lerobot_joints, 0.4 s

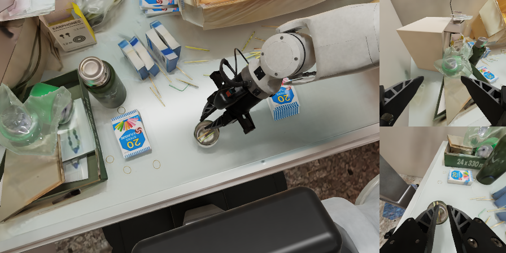R joints 1 -36 -50 -109 43 -6 25, 242 -76 95, -17 67 -72, 98 20 -4, 19. L joints 130 -75 -151 -121 -7 30 -72, 250 416 229, 75 -29 -59, -37 -93 0, 82. Camera 110 13 890, 17 -6 -98, -32 -95 0
{"right_j1.pos": 0.5, "right_j2.pos": -36.3, "right_j3.pos": -50.2, "right_j4.pos": -108.5, "right_j5.pos": 43.4, "right_j6.pos": -6.0, "right_j7.pos": 25.0, "right_grip.pos": 23, "left_j1.pos": 129.8, "left_j2.pos": -74.7, "left_j3.pos": -151.0, "left_j4.pos": -121.0, "left_j5.pos": -7.4, "left_j6.pos": 29.5, "left_j7.pos": -72.2, "left_grip.pos": 100}

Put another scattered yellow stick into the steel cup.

{"right_j1.pos": 2.5, "right_j2.pos": -34.9, "right_j3.pos": -50.2, "right_j4.pos": -109.6, "right_j5.pos": 44.8, "right_j6.pos": -3.8, "right_j7.pos": 25.6, "right_grip.pos": 24, "left_j1.pos": 129.8, "left_j2.pos": -74.7, "left_j3.pos": -151.0, "left_j4.pos": -121.0, "left_j5.pos": -7.4, "left_j6.pos": 29.5, "left_j7.pos": -72.2, "left_grip.pos": 100}
